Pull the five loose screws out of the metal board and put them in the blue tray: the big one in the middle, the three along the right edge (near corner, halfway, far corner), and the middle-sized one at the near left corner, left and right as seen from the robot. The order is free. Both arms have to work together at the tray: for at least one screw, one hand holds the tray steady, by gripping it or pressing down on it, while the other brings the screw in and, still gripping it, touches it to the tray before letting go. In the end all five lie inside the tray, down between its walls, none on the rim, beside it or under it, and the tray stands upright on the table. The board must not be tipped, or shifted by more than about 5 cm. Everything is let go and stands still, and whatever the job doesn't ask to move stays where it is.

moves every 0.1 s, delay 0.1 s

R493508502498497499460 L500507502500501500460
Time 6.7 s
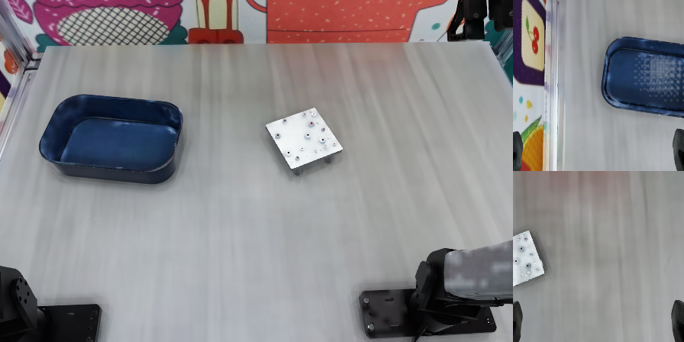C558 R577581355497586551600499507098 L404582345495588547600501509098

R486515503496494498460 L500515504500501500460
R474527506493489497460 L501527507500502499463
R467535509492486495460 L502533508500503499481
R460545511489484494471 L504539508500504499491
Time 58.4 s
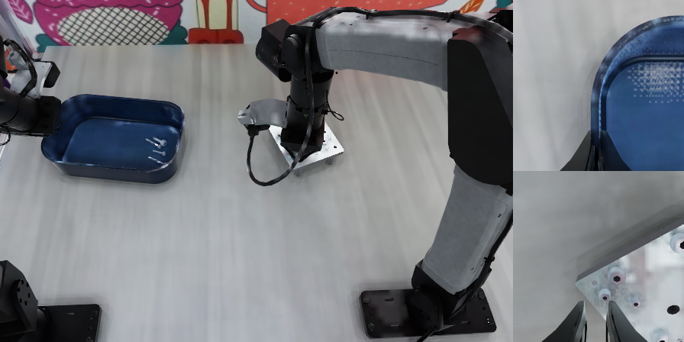C558 R522645349499600495513505599016 L408649369508589545600495493004

R504494505
R504494505
R504494505
R504494505
R503495505
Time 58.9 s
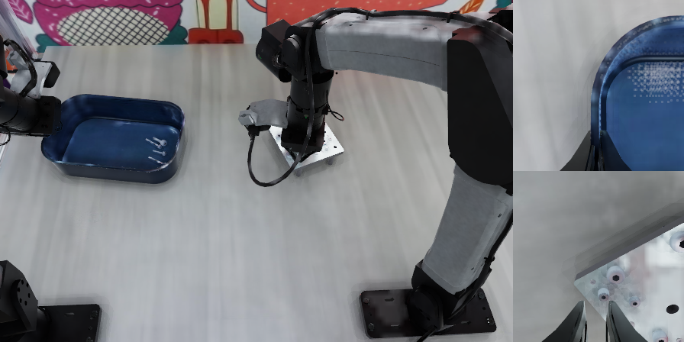C558 R522645349500600496513504599016 L408649369508589545600495493004

R502495504
R501495503
R500495502
R499496501
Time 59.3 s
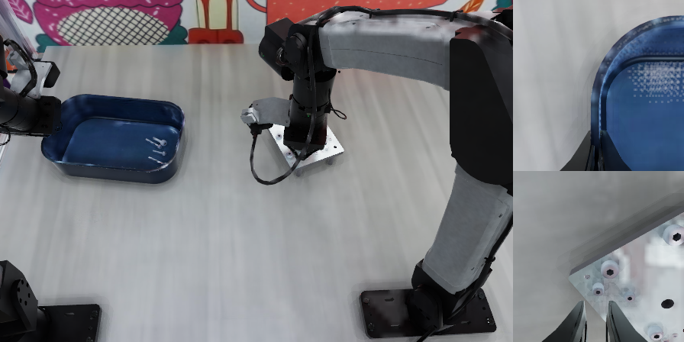C558 R523644350500600497513503599016 L408649369508589545600495493004

R499498501
hold
hold
R499505500
R498509500
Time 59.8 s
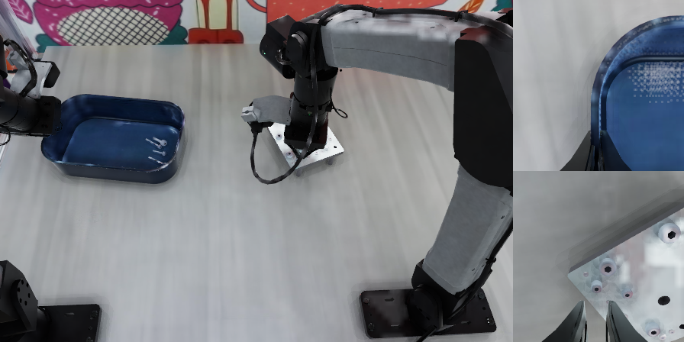C558 R523644351499600498513502599016 L408649369508589545600495493004

R499512498
R501514496
R501514495
R501515495
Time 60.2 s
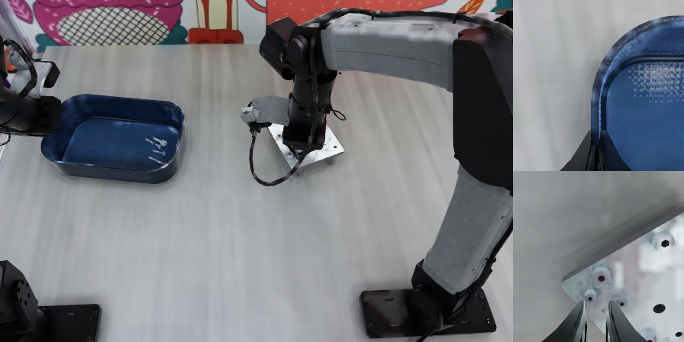C558 R522645352497600500513500599016 L408649369508589545600495493004

R502517495497500498500
R502516495497500498500
R502514494497500498500
R502512494496500498500
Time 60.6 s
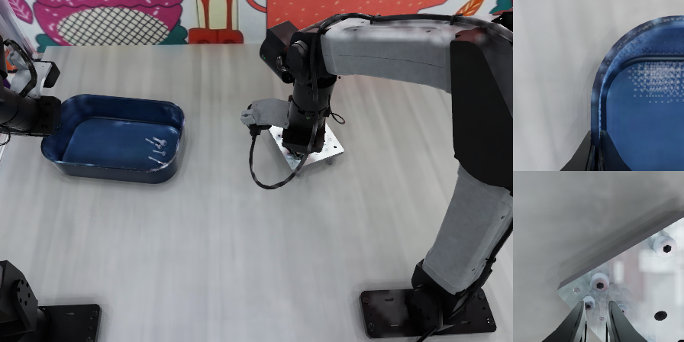C558 R522647352497600501513499599016 L408649369507589545600495493004

R502511494496500498500
R501510495496500498500
R501510495497500498500
R501510495497500498500
R501507496
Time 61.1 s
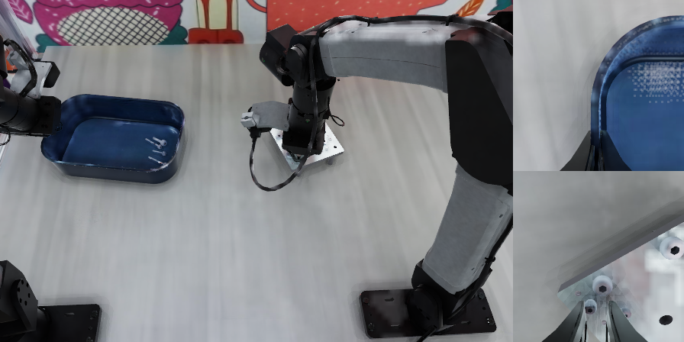C558 R523648351498600500513501599016 L408649369507589545600495493004

R500504498
hold
hold
hold
R500500500500500500485
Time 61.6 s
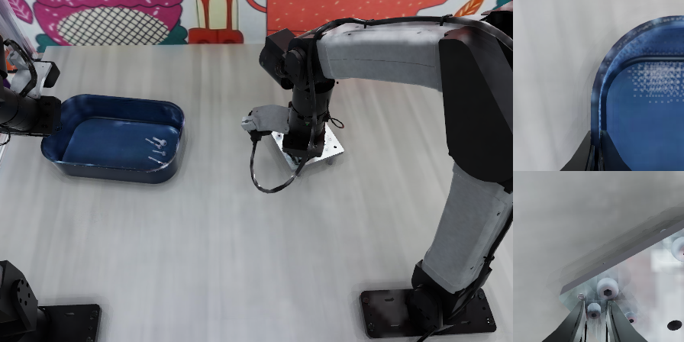C558 R523649351499600498513502599016 L408649369507589545600495494004

R500501500500500500485
R500500500500500500495
R500500499500500500495
R500500500500500500495
R498496503
R496491507
R495486507
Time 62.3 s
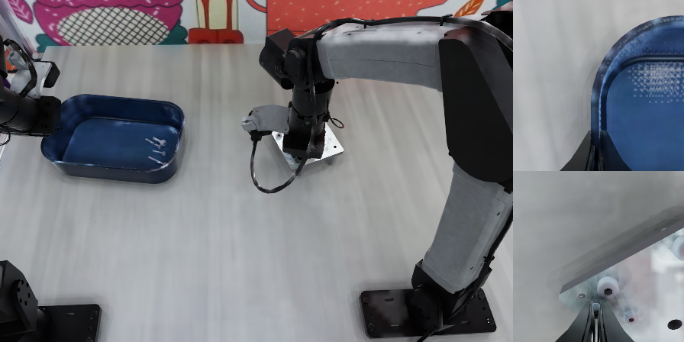C558 R523649351499600498513502599006 L408649369507589545600495494004

R494482508
R494478508
R495477508503500502495
R495465508503500502495
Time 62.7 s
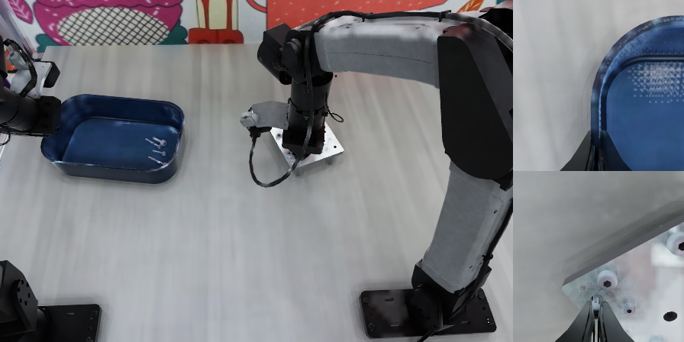C558 R523647351501600496513504599006 L408649369507589545600495494004

R495454508503500502495
R494460509504500503495
R493473510506500504495
R495481507505500504495
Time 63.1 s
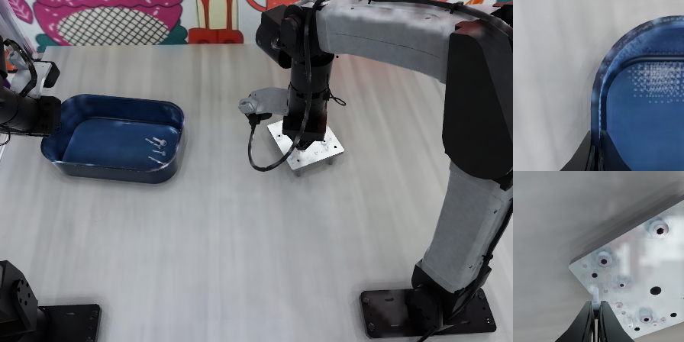C558 R523640351502600494513505599006 L408649369507589545600495494004

R496482505505500503495
R496482505505500503495
R496482505505500503495
R497484505504500503495
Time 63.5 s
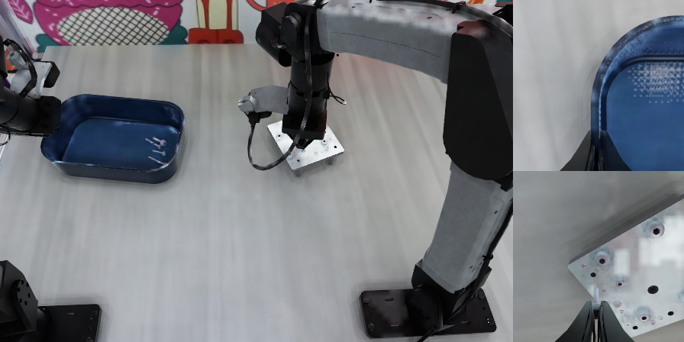C558 R523639352501600495513504599006 L408649369507589545600495494004

R498489504503500502495
R499496502
hold
hold
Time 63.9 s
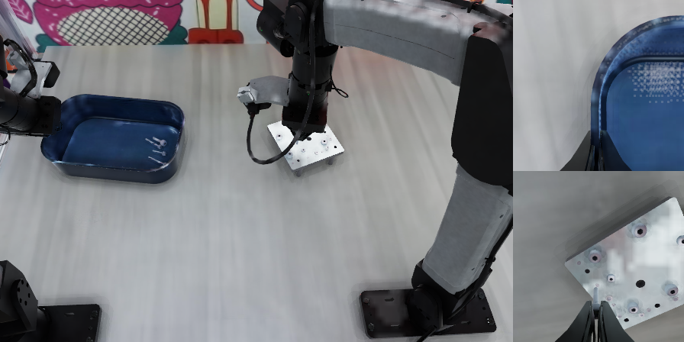C558 R522635353499600499513501599006 L408649369507589545600495494004

hold
R489500501500501502495
R477500502501502503495
R458501505502504505495
R444505504501505506495
R430510505500507508495
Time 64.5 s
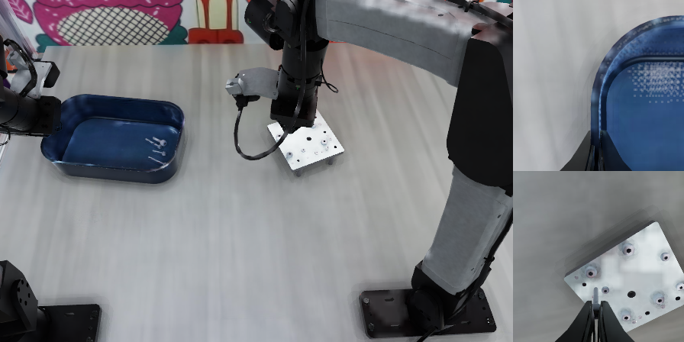C558 R514632355495600503514497599006 L408649369507589545600495494004

R422511506500509509495
R417510506501510511495
R417511506501510511495
R418511505500510511495
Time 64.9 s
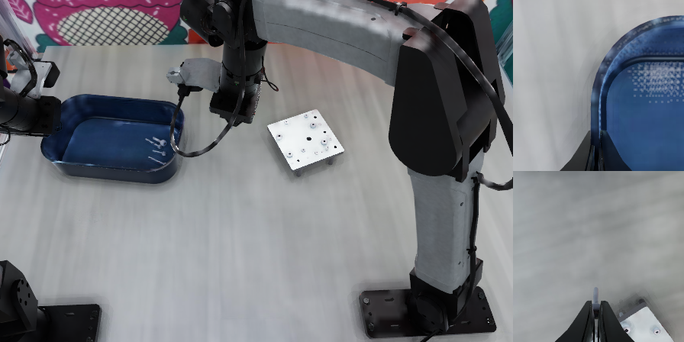C558 R489632358485598510520493598006 L408649369507589545600495494004

R418512506500510510495
R419520506500510510495
R423528504500510509495
R447547501499510507495
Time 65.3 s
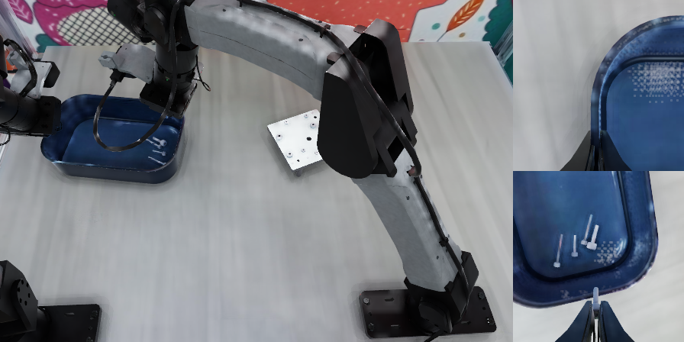C558 R461631362472595517528491596006 L408649369507589545600495494004

R468562499499509505495
R490563497498507502495
R504562494497506499495
R507546493497504498495
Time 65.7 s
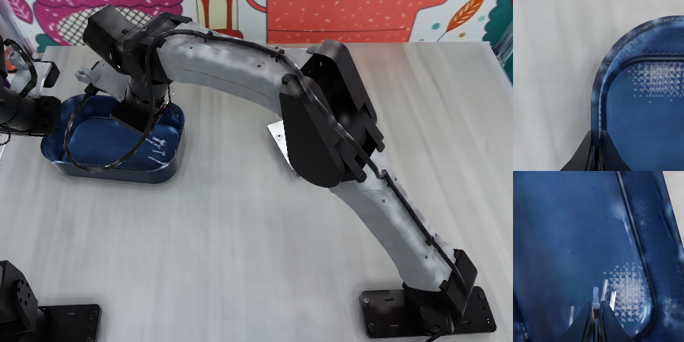C558 R448644364463591521536493593006 L408649369507589545600495494004

R506529494498503498495
R502513496
R502510496
R502509496
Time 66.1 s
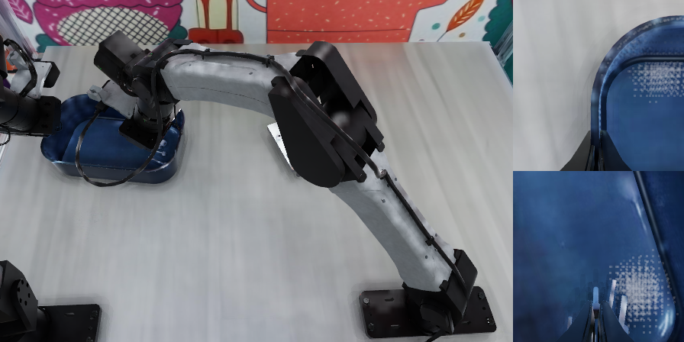C558 R449652363464591520538494592006 L408649369507589545600495494004

R502508496
R502508496
R502508496
R502506496
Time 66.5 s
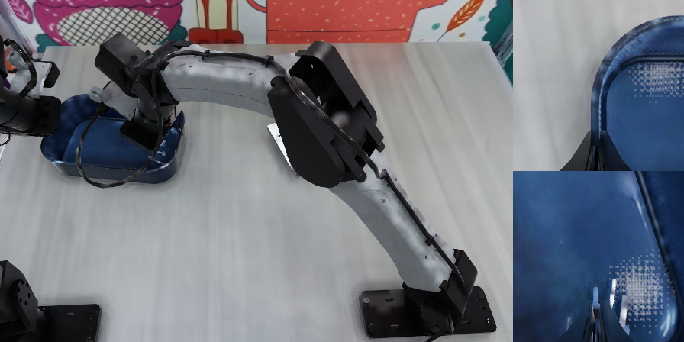C558 R450653363465591520539494592006 L408649369507589545600495494004

R500503497
hold
hold
hold
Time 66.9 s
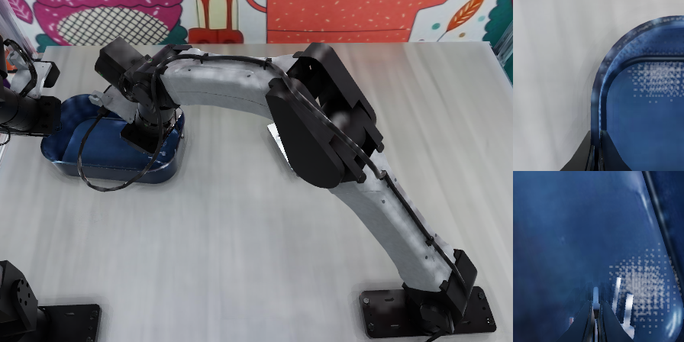C558 R450654362466592521539494592006 L408649369507589545600495494004

hold
R501500499500500500520 L500500500500500500536
R501500499500500500520 L500500500500500500536
R500500500500500500515 L502500500500501499518
R498496502 L504499500
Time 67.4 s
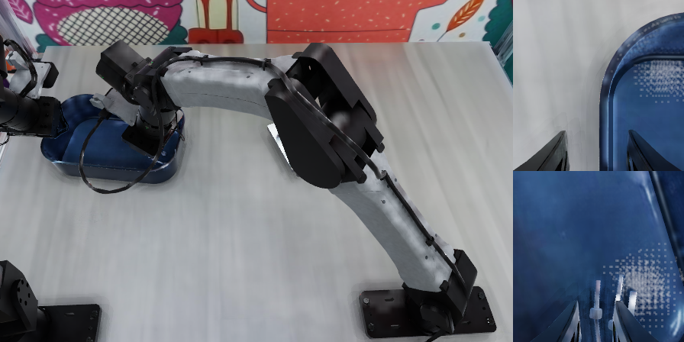C558 R450655361466592520539494592024 L407649369505589545600498495039

R498496502 L504499500
R498496502 L504499501
R498487502 L503494498
R498478502 L502489495
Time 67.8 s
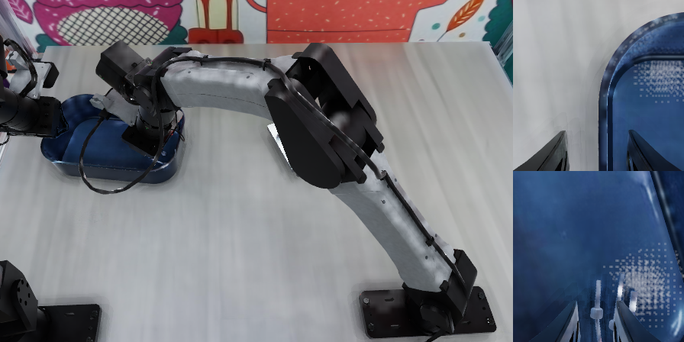C558 R451655361466592520539494592025 L407649368505589545600497494039

R499461502 L500480492
R497446503502500503500 L498469491503500500500
R504434499502500504500 L496459491505500500500
R510428494503500505500 L495455491506500500500
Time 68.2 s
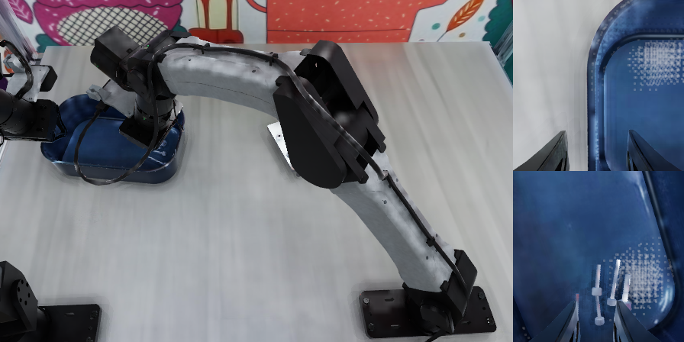C558 R452647360469593518538495592025 L408646363507591541600495493039

R517437490502500504500 L494456493506500501500
R520447488502500503500 L495459495506500501500
R521466487 L496465497505500501500
R521484487 L496471498505500500500
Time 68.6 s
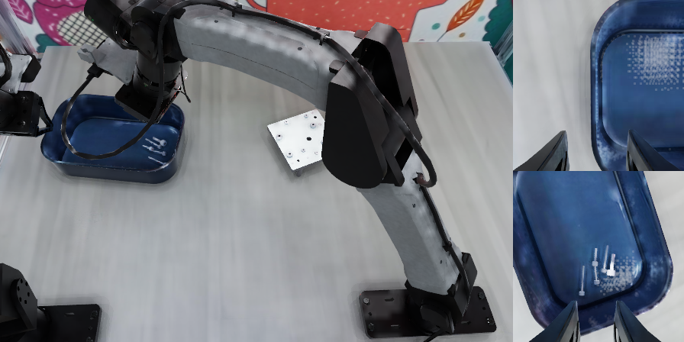C558 R457625357464591522539493592025 L407636359507591542600495494039

R516497490498500497500 L496477500505500500500
R512503493498500497500 L497481501504500500500
R508504495 L498484503504500500500
R506504497 L498485504504500501500
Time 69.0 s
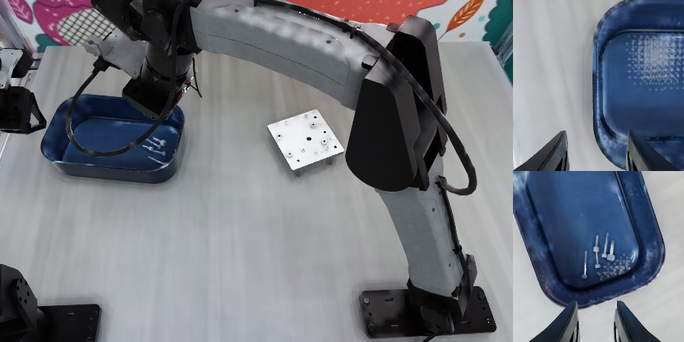C558 R461621355464591522539493592025 L406633357507590542600495494039

R505503498 L498486504504500501500
R505504498 L498486504504500501500
R505504498 L498487503504500501500
R504503498 L498487503504500500500
R503502499 L498489503504500500500
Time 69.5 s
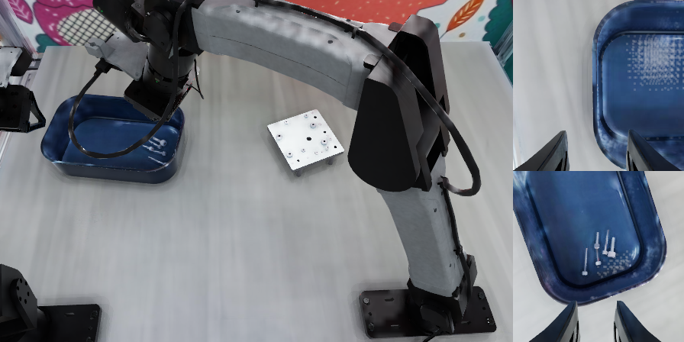C558 R461621354465591521539494592025 L406631358507590543600495493039

R502501499 L499493502
L500498500
hold
hold
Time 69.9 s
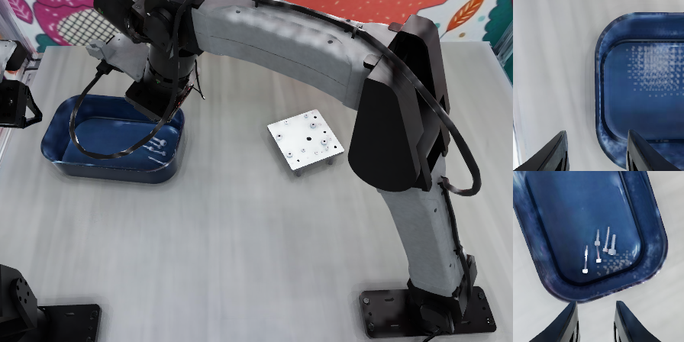C558 R462622354465591521539494592025 L406629358507589546600496493039

hold
hold
hold
hold
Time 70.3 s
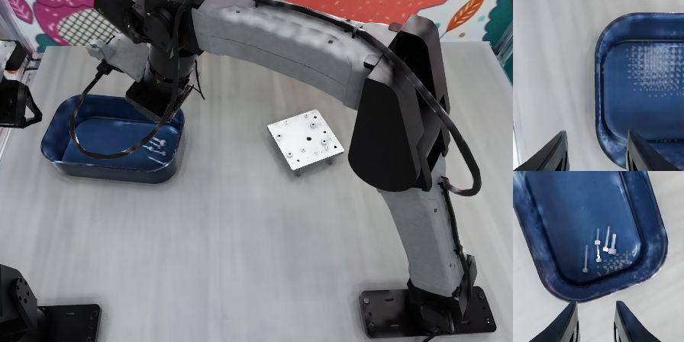C558 R462622354465592521539494592025 L406629358507589546600495493039

hold
hold
hold
hold
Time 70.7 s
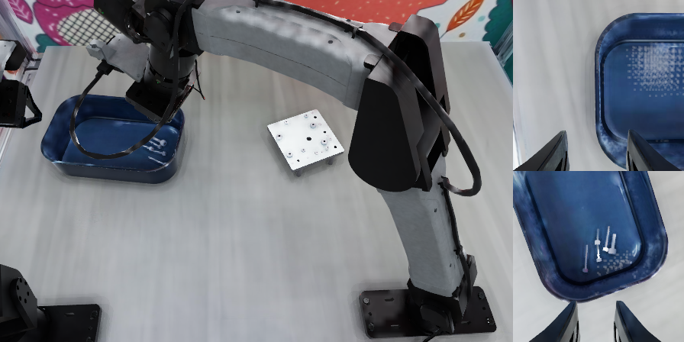C558 R462622354465592521539494592025 L406629358507589546600495493039

hold
hold
hold
hold
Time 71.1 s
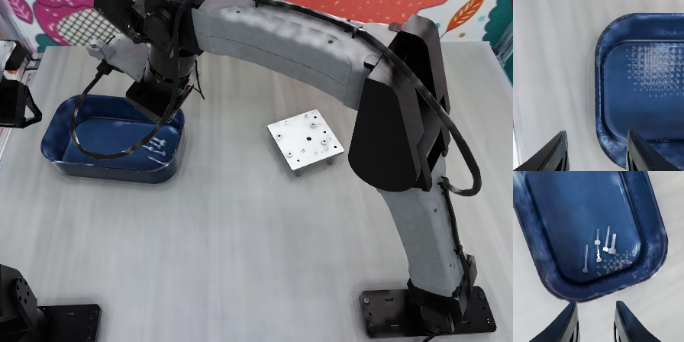C558 R462622354465592521539494592025 L406629358507589546600495493039

done
